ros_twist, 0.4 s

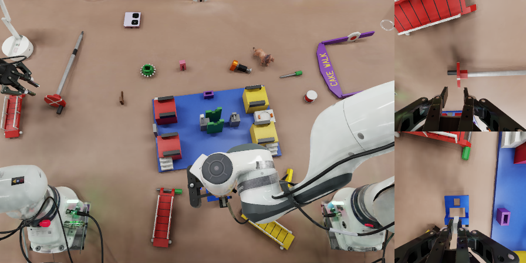R 50 -61 92, 2 -11 -99, 99 14 0, 10. L 416 641 131, -12 -50 -86, 99 -13 -6, 32. Camera -94 15 1027, 35 1 -94, 1 -100 -1

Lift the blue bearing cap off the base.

right_twist: {linear: {x: 0.000, y: 0.001, z: 0.000}, angular: {x: 0.00, y: 0.00, z: 0.00}}
right_gripper: {position: 0.000}
left_twist: {linear: {x: 0.000, y: 0.000, z: 0.001}, angular: {x: 0.01, y: 0.00, z: 0.00}}
left_gripper: {position: 0.032}
